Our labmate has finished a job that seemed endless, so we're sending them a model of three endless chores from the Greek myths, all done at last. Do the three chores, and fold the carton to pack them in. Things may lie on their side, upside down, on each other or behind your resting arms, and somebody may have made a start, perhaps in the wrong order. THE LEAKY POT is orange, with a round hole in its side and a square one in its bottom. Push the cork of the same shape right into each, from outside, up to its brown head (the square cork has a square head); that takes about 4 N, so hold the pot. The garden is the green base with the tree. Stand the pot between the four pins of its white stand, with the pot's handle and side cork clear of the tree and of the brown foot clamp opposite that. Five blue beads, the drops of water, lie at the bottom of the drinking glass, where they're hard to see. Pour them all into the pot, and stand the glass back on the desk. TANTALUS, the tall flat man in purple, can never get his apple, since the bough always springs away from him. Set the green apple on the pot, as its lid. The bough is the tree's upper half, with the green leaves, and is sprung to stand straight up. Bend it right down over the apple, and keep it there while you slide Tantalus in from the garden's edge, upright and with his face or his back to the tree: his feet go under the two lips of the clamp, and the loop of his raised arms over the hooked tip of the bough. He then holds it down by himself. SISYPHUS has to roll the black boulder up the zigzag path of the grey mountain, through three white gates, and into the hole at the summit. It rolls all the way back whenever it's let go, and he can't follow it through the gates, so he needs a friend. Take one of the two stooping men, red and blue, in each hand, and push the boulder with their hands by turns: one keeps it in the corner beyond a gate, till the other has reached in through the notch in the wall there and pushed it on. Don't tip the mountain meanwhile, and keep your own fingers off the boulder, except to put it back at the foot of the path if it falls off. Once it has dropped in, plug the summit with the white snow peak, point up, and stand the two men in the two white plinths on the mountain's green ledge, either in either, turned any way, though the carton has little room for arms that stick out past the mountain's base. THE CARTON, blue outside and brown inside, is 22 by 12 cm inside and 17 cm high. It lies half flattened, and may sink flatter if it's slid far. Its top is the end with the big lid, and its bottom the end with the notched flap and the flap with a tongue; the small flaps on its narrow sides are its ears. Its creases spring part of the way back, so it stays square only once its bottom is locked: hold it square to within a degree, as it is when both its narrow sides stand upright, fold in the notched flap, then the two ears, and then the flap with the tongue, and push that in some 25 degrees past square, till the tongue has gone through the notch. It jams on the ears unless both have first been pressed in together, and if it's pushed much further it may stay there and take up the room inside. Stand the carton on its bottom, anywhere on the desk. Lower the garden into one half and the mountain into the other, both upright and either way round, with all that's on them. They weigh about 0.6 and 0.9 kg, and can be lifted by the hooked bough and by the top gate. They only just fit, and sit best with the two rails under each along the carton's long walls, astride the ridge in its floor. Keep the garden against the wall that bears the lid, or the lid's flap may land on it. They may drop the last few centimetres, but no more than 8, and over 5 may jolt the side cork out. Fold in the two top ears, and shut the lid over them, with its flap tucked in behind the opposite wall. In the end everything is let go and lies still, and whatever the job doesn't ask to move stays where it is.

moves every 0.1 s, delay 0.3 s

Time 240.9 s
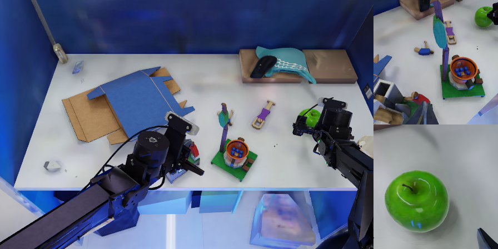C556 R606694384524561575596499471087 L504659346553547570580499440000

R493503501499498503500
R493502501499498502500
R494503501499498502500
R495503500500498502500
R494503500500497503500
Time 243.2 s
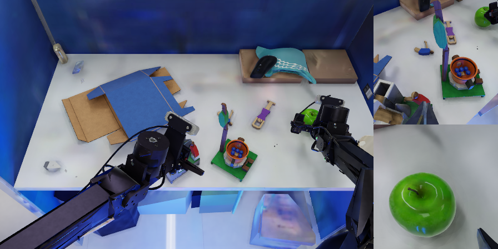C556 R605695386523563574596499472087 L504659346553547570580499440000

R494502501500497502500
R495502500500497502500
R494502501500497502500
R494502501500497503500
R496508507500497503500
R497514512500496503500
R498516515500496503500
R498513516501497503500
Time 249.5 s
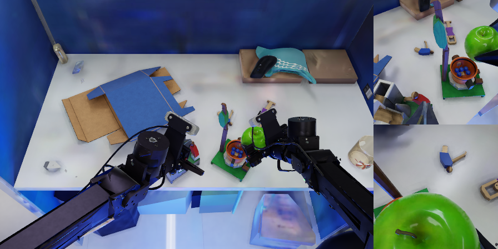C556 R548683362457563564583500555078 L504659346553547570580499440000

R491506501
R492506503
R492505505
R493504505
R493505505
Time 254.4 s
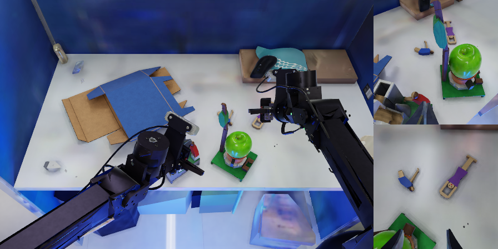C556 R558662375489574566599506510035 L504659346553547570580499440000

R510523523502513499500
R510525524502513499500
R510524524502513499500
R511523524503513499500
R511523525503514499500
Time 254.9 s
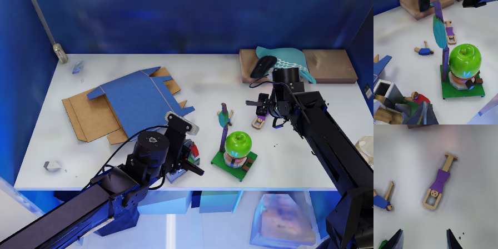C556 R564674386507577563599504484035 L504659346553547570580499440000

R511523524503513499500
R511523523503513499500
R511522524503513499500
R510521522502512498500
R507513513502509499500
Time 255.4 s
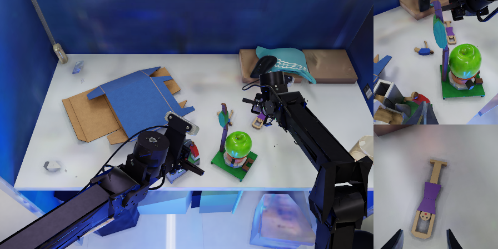C556 R567688397520577561594502466035 L504659346553547570580499440000

R506509510502508499500
R506508511502507499500
R507510510501507498500
R506509507500506498500
R505505506501505499500
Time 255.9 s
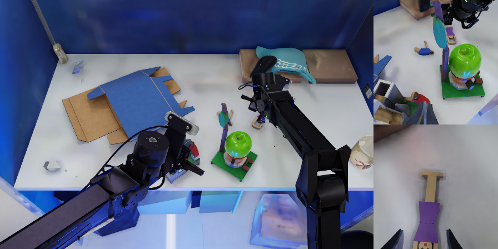C556 R570697405529575559588503453035 L504659346553547570580499440000

R505504505501504499500
R504504504500504499500
R504504504500504499500
R505504503500504499500
R504503503500503498500
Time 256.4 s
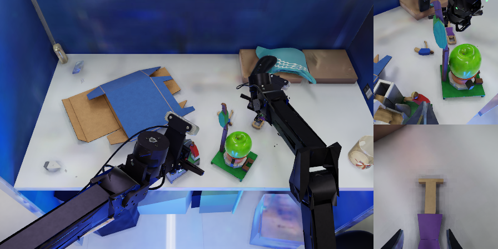C556 R571702408533575558585502448035 L504659346553547570580499440000

R503501502500503498500
R503499500
R503497499
R503497500
R503497500
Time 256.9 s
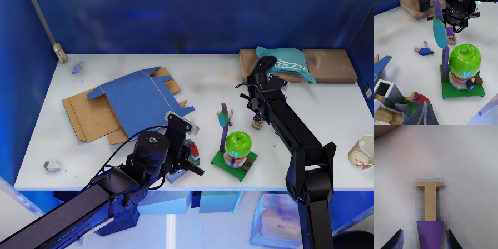C556 R572704410536575556583502445035 L504659346553547570580499440000

R502497500
R502498499
R503498499
R503498499
R503498499
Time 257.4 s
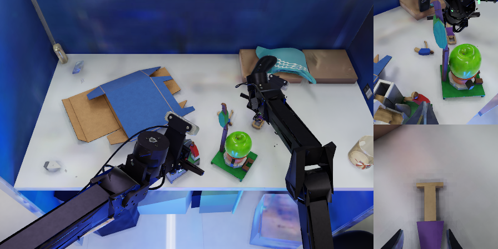C556 R572704410536575556583502445035 L504659346553547570580499440000

R502498499
R502498500
R501499500
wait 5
R505506506
R509513511
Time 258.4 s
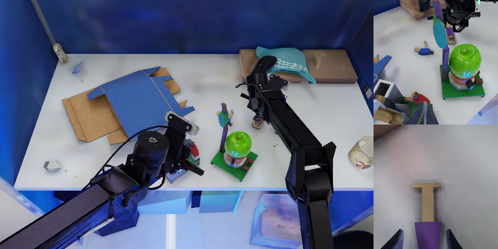C556 R572704410537574556583501444035 L504659346553547570580499440000

R508518512
R509516511
R507512511
R505511510
R502507506
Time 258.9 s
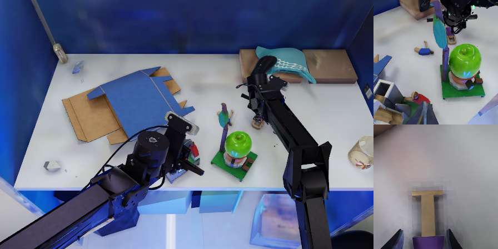C556 R574709413538574555582500443035 L504659346553547570580499440000

R500503502
R499500501501498501465
R499500501501498501465
R498500501500498502480
R497500501500498501488
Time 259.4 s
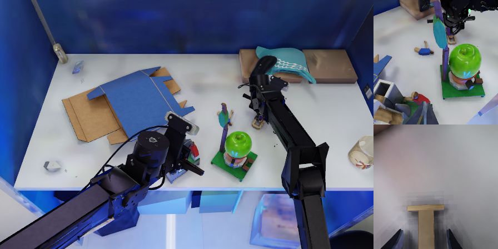C556 R576712416538574556582500443028 L504659346553547570580499440000

R497500500500498501488
R498500501500498501488
R497490499
R496481497
R494471495
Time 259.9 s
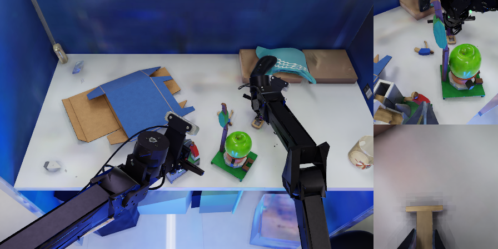C556 R577712416538573557582501443013 L504659346553547570580499440000

R493464496
R495475498
R497488499
R498497499
R498497500
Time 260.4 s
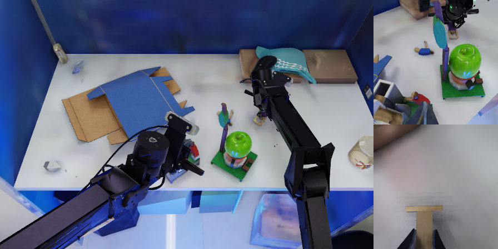C556 R576704415538574556583500444013 L504659346553547570580499440000

R499497500
R499496500
R499496501
R499495501
R499495501
R499495501
R498495501
R499496501
R499496501
R499495501
R498495501
R499496501
R499495501
R499495501
R498496501
R498496501
R499495501
R499495501
R499496501
R499496501
R499495501
R496495493500504507490
R494494486499508513490
R493493481498511518490
R494494480498512519490
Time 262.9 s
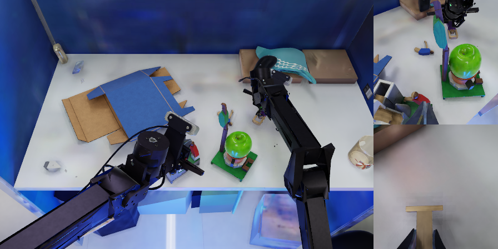C556 R575703414537574556583501444013 L504659346553547570580499440000

R495495479498512518490
R493495479498512518490
R492495479498512518490
R493495479498512519490
R493495479498512519490
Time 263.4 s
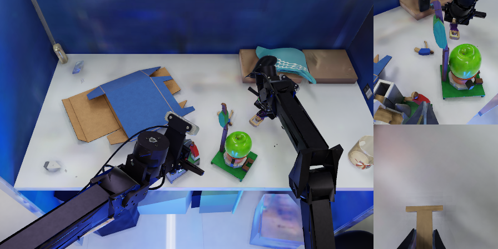C556 R573702405527584546569516430013 L504659346553547570580499440000

R493495480498512519490
R492496480498512518490
R492496480498512518490
R492495479498512519490
R491494479499511519490
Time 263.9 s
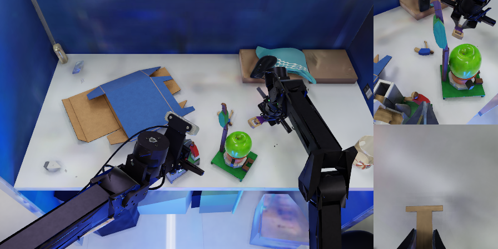C556 R571700396513591539550527418013 L504659346553547570580499440000

R491494480499511519490
R490495481499512519490
R490495480499512519490 L505501507501500499500
R489495479499512518490 L510502514503499498500
R489494479499511518490 L513503519504499498500
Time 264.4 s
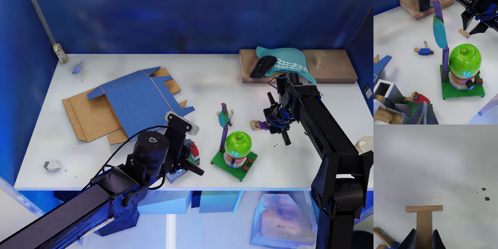C556 R569700386496594533525533409013 L504659346553547570580499440000

R489495479499511519490 L512501520504499497500
R490496479499512519490 L512499520505499497500
R489495479500512519490 L512499520505500497500
R488494479500511519490 L512500520505500497500
R489494480500511519490 L512500520504500497500
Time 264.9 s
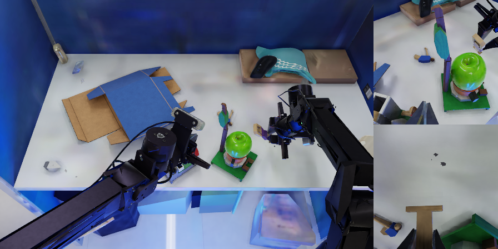C556 R566699374476592531495531405013 L509661353554543572581499441000

R489495479499511519490 L513500519504500497500
R489495479499511520490 L514500518505500497500
R488494479499511520490 L513501518505500497500
R489494479499511520490 L513500519505500496500
R488493479499511519490 L512500520504500496500
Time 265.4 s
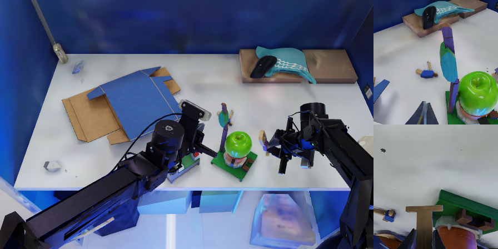C556 R563698363461586534472524407013 L513663361554538575581499442000

R489493480499511519490 L513499519504500497500
R491494488500507514490 L508499512503500498500
R491500493500505511490 L508499510503500498500
R490505493501504510490 L508499512503500498500
R490505493500504510490 L508500512503500498500
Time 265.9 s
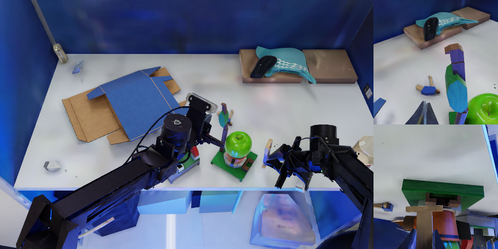C556 R559697352446574540448508415013 L519665371555531577582499442000

R491503498501502507490 L504500507
R492502501502500505490 L502498503
R493504502501499504490 L502496501
R493506501501498503490 L501497501
R493506500500498503490 L501498501
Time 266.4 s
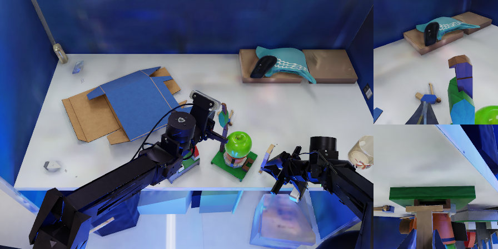C556 R558700349443569544441502419013 L521665375556528578582499442000

R493506500500498503490
R495504500500498503490 L501499501
R496501499
R495499499 L501498501
R495498499 L501498501
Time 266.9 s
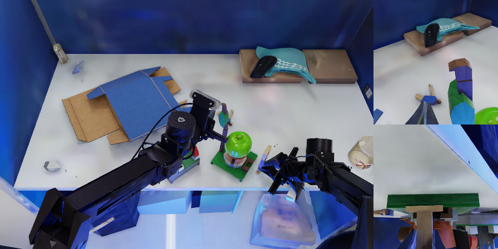C556 R557703350442569544441502419013 L521665375556527579582499442000

R496498499
R496498498
R495498498
R495498498
R496498499
R496498498
R496498498
R495498498
R495498498
R495498498
R496498498
R496498498
R495498498
R495498498
R496498498
R496498499
R495498498
R495498498
R495498498
R496498499
R496498498
R495498498
R494498499 L509499495
R493498499 L518498490
R492498500 L523496485
R492498501 L523496482
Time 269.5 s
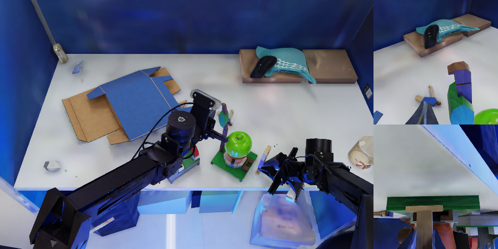C556 R557704350442569544441502419013 L522665375556526579582499442000

R493498501 L523501481
R494498501 L524505480
R495499501 L524511480
R496499501 L524515481
R496499501 L521519483
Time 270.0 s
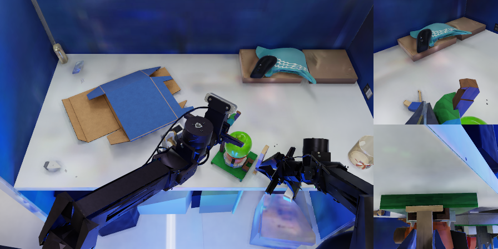C556 R555703351441568543442501419013 L531662370555525580582501443000

R496499500 L517521485
R497499500 L512517489
R497499500 L507518492
R496499500 L503520495
R496499500 L502521496
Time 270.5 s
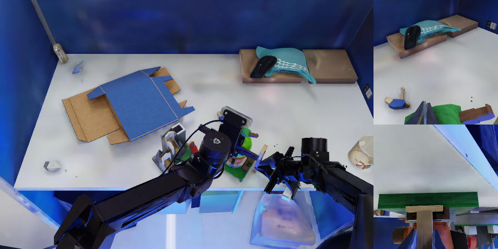C556 R554703351441568544441501419013 L539667364555525580582501443000

R497499500 L500518497497500502500
R497499500 L499517498497500502500
R497499500 L499518499497499502500
R497499501 L498520499497499502500
R497499501 L498521499498499502500
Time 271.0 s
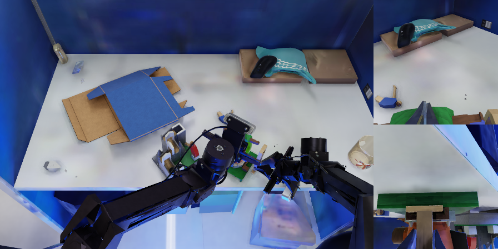C556 R554703351441568544441501419013 L542671362557523579581500442000

R497499500 L498520498498499502500
R497499500 L497518498497499503500
R497499500 L496516499497499503500
R497499500 L496515499497499503500
R497499500 L497515499497499503500
